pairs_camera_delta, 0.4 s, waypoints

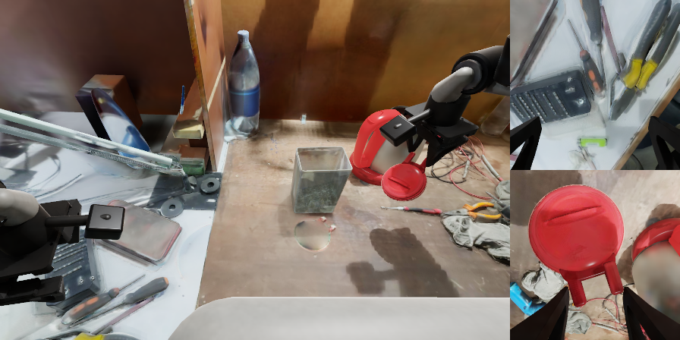R 343 -32 517, 12 70 70, -30 -65 70, 45. L -289 145 381, -6 70 71, 25 70 -67, 89. Base. Camera 557, 0 -70 -72

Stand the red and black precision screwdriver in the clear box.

R: position x=+45 y=-134 z=+7 rotation rx=+8.2 ry=+20.7 rz=-15.8 grip=-45 | L: position x=+0 y=+0 z=+0 rotation rx=+0.0 ry=-0.1 rz=-0.1 grip=+1 | base forward=+0 left=+0 turn_left=+0.0
